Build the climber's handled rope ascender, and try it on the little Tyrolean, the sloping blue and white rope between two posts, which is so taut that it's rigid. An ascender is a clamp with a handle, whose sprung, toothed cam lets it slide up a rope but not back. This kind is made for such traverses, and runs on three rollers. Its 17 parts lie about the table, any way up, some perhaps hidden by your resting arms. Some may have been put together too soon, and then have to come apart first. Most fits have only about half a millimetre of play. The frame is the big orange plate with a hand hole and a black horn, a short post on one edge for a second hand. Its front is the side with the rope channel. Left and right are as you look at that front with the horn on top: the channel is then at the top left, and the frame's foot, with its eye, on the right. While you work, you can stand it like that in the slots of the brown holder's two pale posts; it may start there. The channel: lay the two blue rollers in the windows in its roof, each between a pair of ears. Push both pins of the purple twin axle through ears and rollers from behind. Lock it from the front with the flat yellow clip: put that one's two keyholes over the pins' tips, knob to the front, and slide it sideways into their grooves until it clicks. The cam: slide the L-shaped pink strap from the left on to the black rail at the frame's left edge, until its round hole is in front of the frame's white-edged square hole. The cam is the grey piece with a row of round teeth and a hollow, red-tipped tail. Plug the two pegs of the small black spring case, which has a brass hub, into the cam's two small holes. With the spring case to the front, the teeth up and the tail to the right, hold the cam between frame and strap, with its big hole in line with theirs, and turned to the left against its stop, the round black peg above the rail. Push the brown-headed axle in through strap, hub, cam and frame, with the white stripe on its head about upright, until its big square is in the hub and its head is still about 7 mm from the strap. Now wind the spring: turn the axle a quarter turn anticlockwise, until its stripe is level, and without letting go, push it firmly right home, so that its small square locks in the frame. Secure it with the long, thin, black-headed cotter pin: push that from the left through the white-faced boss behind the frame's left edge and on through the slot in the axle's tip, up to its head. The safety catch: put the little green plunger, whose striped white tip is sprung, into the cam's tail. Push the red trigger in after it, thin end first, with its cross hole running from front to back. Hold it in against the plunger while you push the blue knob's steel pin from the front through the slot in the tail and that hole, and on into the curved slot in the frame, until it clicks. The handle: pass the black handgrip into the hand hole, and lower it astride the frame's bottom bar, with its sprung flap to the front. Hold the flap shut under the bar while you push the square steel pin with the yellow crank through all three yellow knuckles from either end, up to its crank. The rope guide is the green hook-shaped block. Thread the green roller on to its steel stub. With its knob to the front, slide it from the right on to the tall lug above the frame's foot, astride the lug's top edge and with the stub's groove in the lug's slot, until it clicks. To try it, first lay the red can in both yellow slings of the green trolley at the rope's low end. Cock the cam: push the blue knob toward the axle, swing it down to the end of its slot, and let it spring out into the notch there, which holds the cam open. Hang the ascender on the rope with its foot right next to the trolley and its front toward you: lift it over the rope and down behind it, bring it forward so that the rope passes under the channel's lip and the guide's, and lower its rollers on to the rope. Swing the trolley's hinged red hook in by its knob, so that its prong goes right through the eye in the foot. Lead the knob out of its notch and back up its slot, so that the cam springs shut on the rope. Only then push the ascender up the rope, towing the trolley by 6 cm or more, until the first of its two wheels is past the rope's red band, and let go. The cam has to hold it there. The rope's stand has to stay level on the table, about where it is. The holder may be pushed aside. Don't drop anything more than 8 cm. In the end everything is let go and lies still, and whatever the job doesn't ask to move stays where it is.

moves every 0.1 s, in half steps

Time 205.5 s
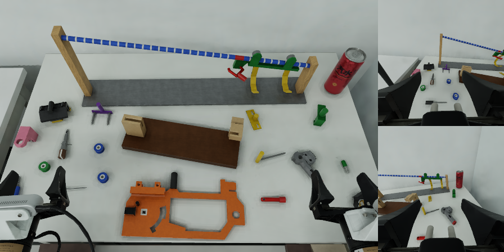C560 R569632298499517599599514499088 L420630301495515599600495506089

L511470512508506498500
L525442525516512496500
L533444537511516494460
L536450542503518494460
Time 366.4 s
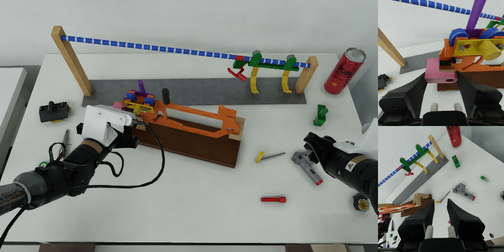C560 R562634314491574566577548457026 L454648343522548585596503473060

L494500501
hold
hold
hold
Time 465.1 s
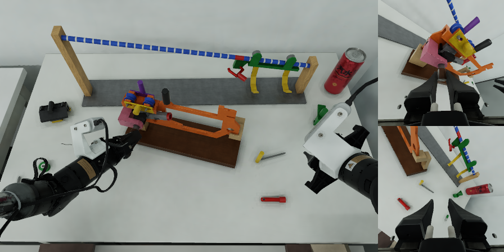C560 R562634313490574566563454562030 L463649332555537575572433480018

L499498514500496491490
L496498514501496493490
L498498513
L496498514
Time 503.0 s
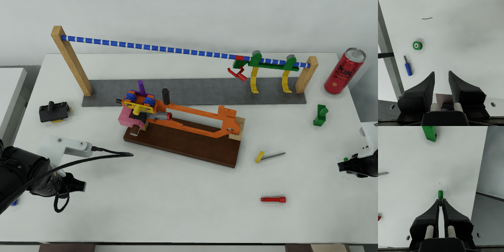C560 R598667316495597525600503510005 L419661303480596517597522491029

R510480506
R506486503
R506488503
R506488503
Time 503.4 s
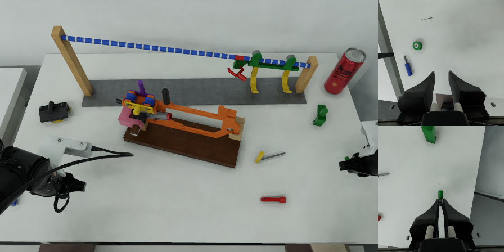C560 R598667316495597525600503510005 L419661303480596517597522491029

R506488503
R506490503
R505494502
R504498500
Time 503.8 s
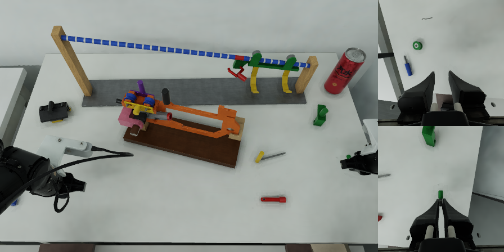C560 R598666317495596526599502510005 L419661303480596517597522491029

hold
hold
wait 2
R475500457490498507496
R451498415479496516496
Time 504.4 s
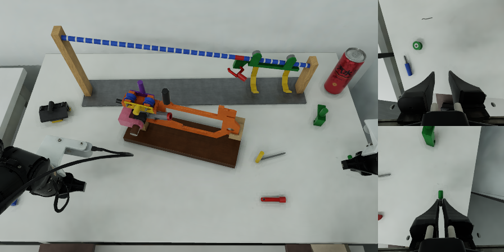C560 R599665316496596526600502510006 L419661303480596517597522491029

R439482397481494515496
R437470398485490510496
R445438443500478491496
R450416483508468477496
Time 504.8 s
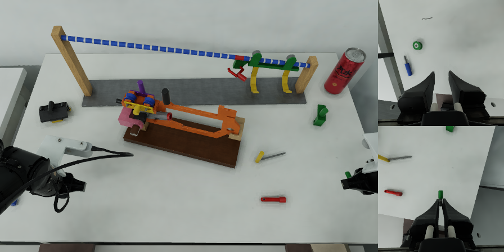C560 R589655303493597522598502518006 L419661303480596517597522491029

R447406519514460470496
R445402541517458468496
R439404551521460471496
R434404555522462473496
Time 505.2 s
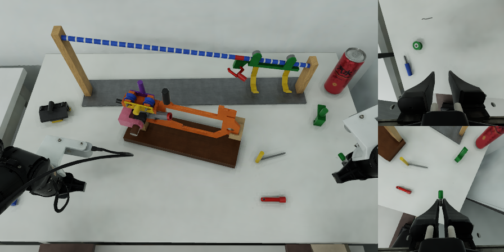C560 R581640307503595531591484539006 L419661303480596517597522491029

R428410552524464476496
R423412552524466476496
R417422548525466478496
R414430548523466479496
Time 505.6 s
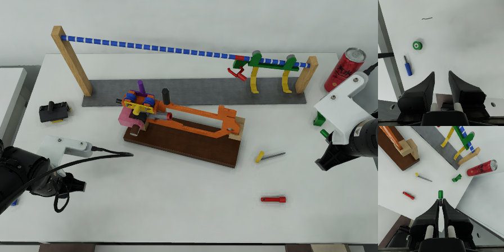C560 R568625314507590544578468554006 L419661303480596517597522491029

R407444547523466479496
R401456548520466478496
R389478547517464473496
R380492547518464470496
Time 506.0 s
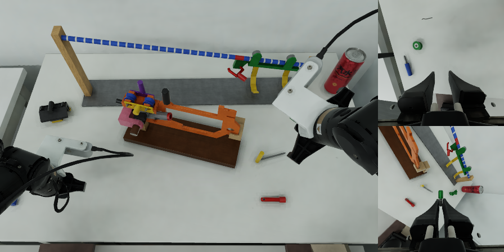C560 R549617319506584554559453566006 L419661303480596517597522491029

R384514541514466467496
R388528537512468467496
R402530529512472471496
R414526525514474475496
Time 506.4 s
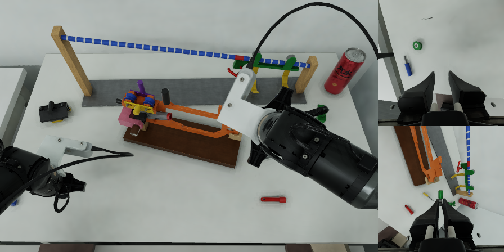C560 R532623321509581557539444573006 L419661303480596517597522491029

R417518523517474477496
R410510523521472480496
R391510521524468481496
R374512519525466482496
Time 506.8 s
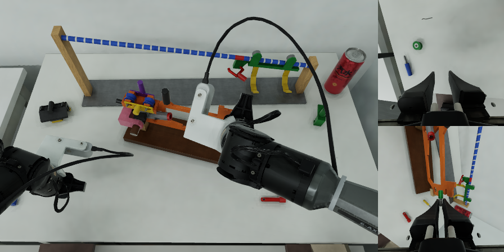C560 R520627322509578562525438574006 L419661303480596517597522491029

R376518527522470486496
R384522532521474489496
R411522545518482491496
R433522553514488493496
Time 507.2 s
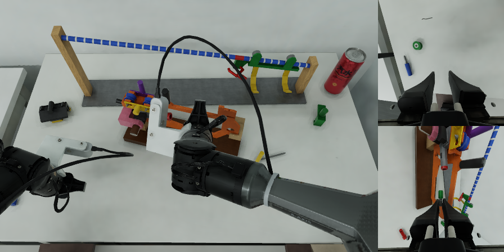C560 R500635325505574567510433573006 L419661303480596517597522491029

R457514555512492493496
R471508556511496494496
R481502551511496494496
R484496547511496494496
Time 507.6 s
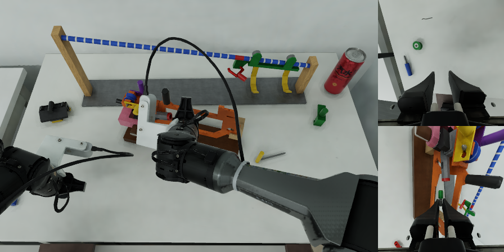C560 R495640331506574567509433574006 L419661303480596517597522491029

R490494537511494494496
R494494532511494494496
R498486526511494494496
R498478522512494496496
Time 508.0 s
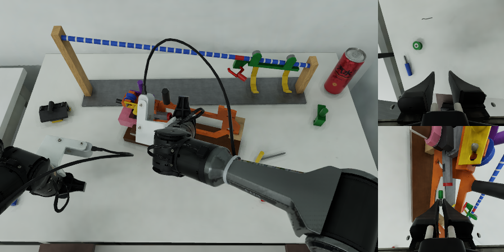C560 R494644334508575566508434575006 L419661303480596517597522491029

R499472519512494496496
R499470516512496498496
R499472516512496498496
R501472515512496498496
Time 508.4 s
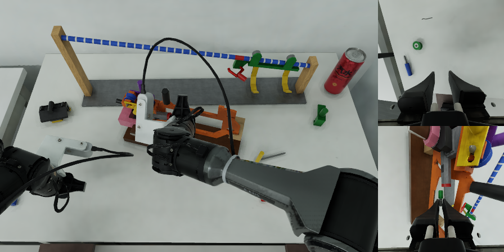C560 R494644335508574566507433574006 L419661303480596517597522491029

R499476512511496499496
R499480507506498499496
R499486503
R500490500
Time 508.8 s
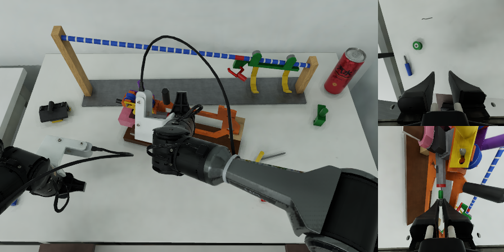C560 R494642336507572569505430572006 L419661303480596517597522491029

R500494500
hold
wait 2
R495500498
R489498497502498499496
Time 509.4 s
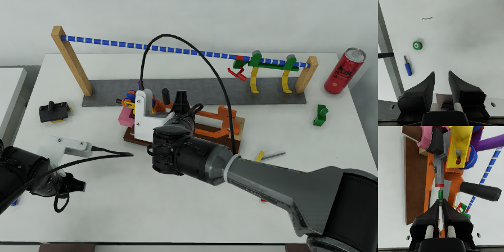C560 R493641337506571570506430571006 L419661303480596517597522491029

R489500497501496497496
R489506497
R492508498
R496508497
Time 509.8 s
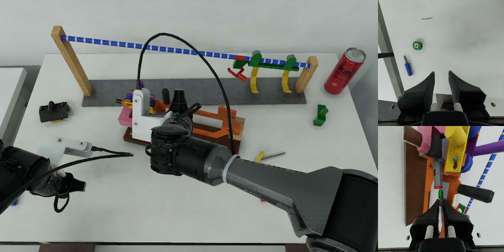C560 R492640337505571570505429571006 L419661303480596517597522491029

R499508498
R499510498
R498510496
R499508498
R499506498
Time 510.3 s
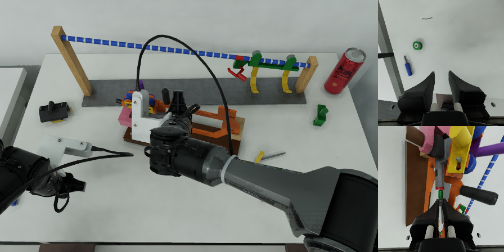C560 R492641336506571570504430571006 L419661303480596517597522491029

hold
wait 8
R498498501
R496498502
R496500502
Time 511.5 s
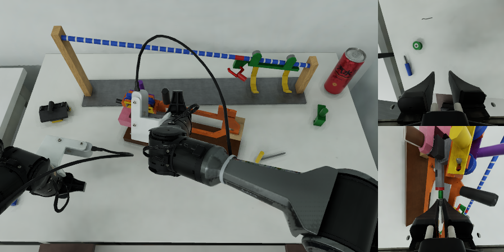C560 R492641337506571570504429571006 L419661303480596517597522491029

R496502502
R496502500
R494502501
R492502502
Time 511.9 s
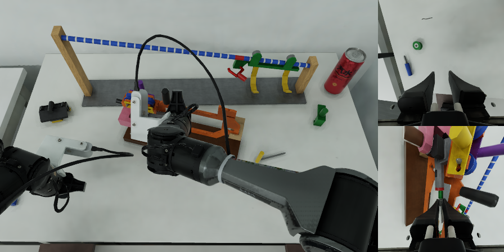C560 R492641337507571570504429571006 L419661303480596517597522491029

R489502501
R489504501
R489504501
R489502501
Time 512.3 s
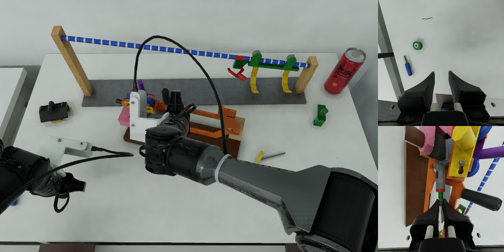C560 R491642337508571570503429571006 L419661303480596517597522491029

R491500500
R493500499
R493500499
R495500498
R496500500
hold
R494498501
R488496502501500502496
R486498503
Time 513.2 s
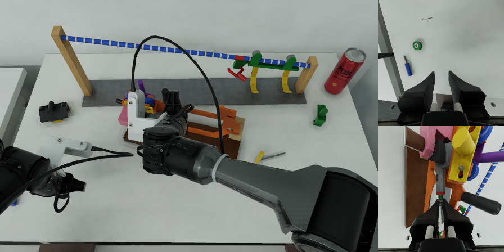C560 R490642337507571570503429571006 L419661303480596517597522491029

R488502502
R492500502
R496498500
hold
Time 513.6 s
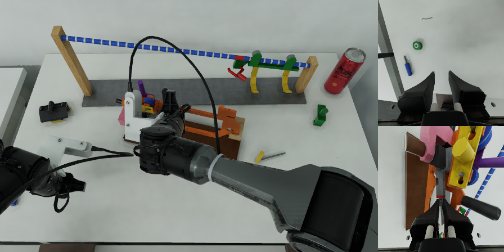C560 R488642338507571570503429571006 L419661303480596517597522491029

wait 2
R500498500500500500514 L471490497497496499500
R500498500500500500509 L444480493495490498500
R499484485500502500505 L438484481493476490500
R501472472 L444490471495464482500
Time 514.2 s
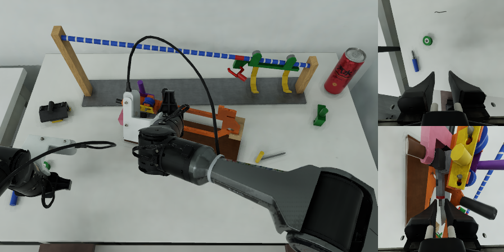C560 R487641337506570571503429570014 L410660301480597511598520500029

R498462471 L462506462498442471500
R497454477500500500500 L474514459500428466500
R495452482497498504512 L490522460500416462500
R497452486495496507512 L501526459501410459500
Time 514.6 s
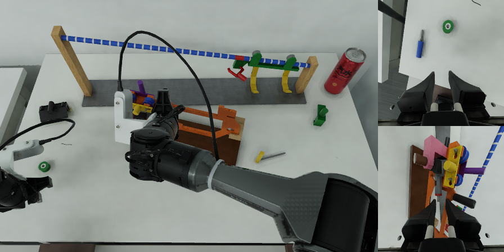C560 R485635333504571571504429571022 L403662294493600506592504540029

R517450493484496513507 L508528464500406457500
R534448500478496518500 L514526470502404456500
R563434508470498529500 L515522481503404455500
R580422510467498540500 L516518487505404454500
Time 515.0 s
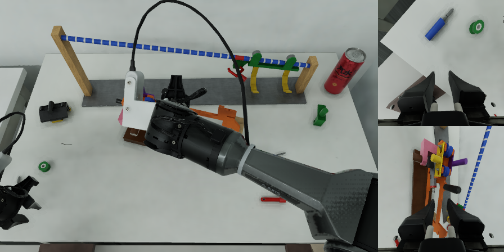C560 R489627333498578563509437577025 L402666289509599508563489577029

R602430500468496542500 L516514496505402454500
R616444488469494539500 L516510501507402453500
R624492473471490522500 L512506505508402455500
R623530462473490510500 L510504511510402454500
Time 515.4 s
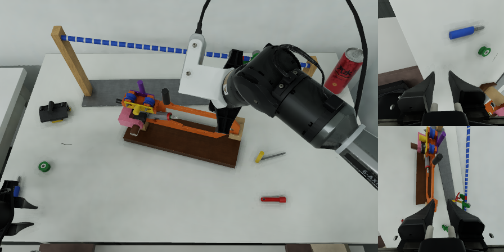C560 R514615331482586548519455587026 L401669286522595521503477597029

R609572454471490497500 L505500513512404455500
R595596449470492491500 L499498516515404456500
R584612444466492486500 L492494520517404455500
R578618438463494486500 L486492521520404456500
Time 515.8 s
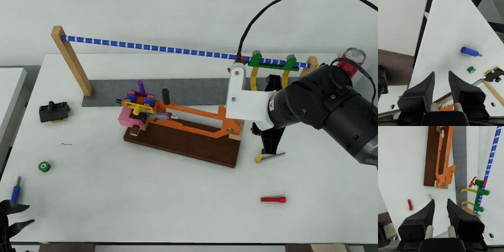C560 R533627323489593535512467594026 L399670286523589539449477583029

R572620430460496485500 L479488520522406457500
R570622422459496486500 L475486520523408458500
R562620413457496487500 L471484518524414460500
R560618407458496488500 L470484516525418462500
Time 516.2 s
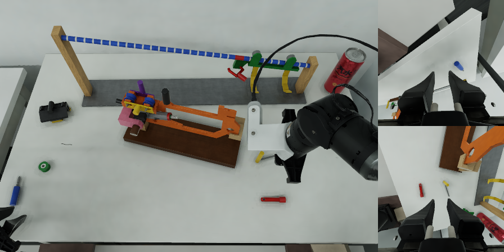C560 R547643311500599517506483598026 L394669286514582556413483546029

R537606415465496494500 L471484513525428466500
R517598425470496498500 L473484512524434469500
R480580445476498501500 L474482511524442473500
R452568457479502502500 L476482510524448476500
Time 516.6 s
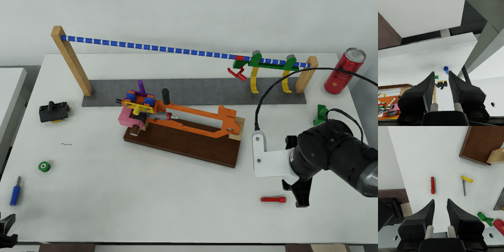C560 R550654303504600508501492600026 L388669285502577564401492512029

R448558462479506502500 L484482513521458480500
R460556462478510501500 L490484515520468483500
R477546465479510500500 L498484517519480488500
R488538468480508501500 L503484519518488491500
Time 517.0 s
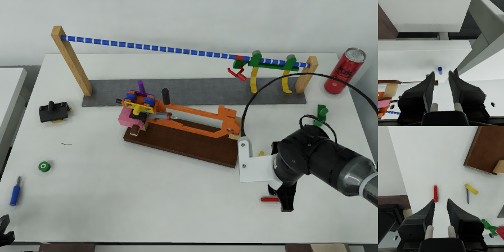C560 R545657301505600506502494600026 L386669284496575566400496497029

R494532472482506500500 L506484520516492492500
R494532472482506500500 L507484521514496493500
R494532472482506500500 L508484523514496493500
R495530473482506500500 L508484523514496493500
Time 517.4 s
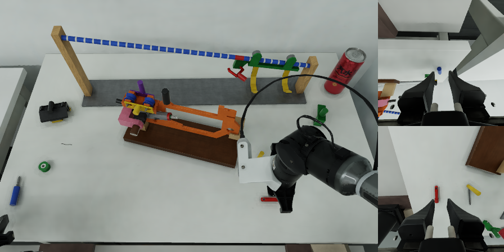C560 R545659300505600503502497600026 L386668284495574567400497495029

R497524477485506501500 L509486520514496493500
R496514484492504502500 L508490516511500494500
R498506492 L505494509505500497500
R498502496 L502496504
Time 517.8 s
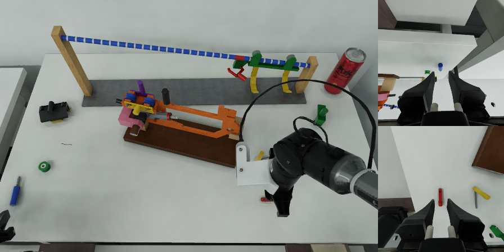C560 R544661298504600499504501600026 L386667286496571570400500494029

hold
hold
R499520507504500503500 L496516514497498504500
R497536515508500507500 L491530521496496505500
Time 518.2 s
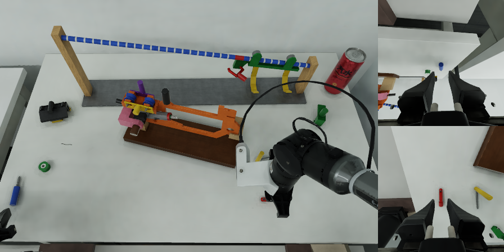C560 R544662298504600499504501600026 L387667287496570571400501493029

R497534515508500507500 L489532517494496506500
R499530512506500503500 L489528517496498505500
R505528504 L494522519
R506526499500500500500 L499518519
